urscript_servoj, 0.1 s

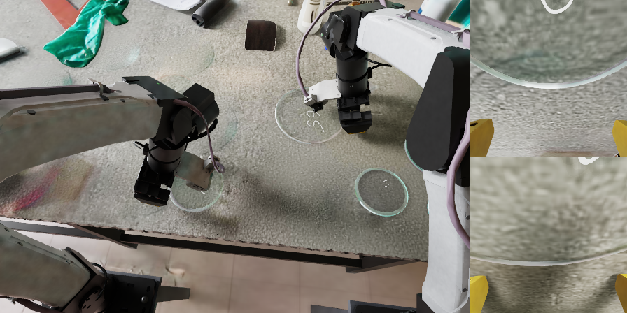R joints 16 140 117 -72 19 -76, 450 -208 16, 1 -32 -95, 100 4 0, 93. L joints -29 97 57 -60 -18 63, 234 210 38, 1 35 -94, -100 6 1, 86. Camera 30 8 556, 45 9 -89, 11 -99 -4
servoj([0.2722, 2.4370, 2.0486, -1.2632, 0.3271, -1.3209]) # right
rq_move(3) # right
servoj([-0.5067, 1.6867, 0.9878, -1.0420, -0.3055, 1.1052]) # left
rq_move(20) # left

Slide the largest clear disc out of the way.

servoj([0.2744, 2.4394, 2.0215, -1.2617, 0.3313, -1.3179]) # right
rq_move(1) # right
rq_move(21) # left
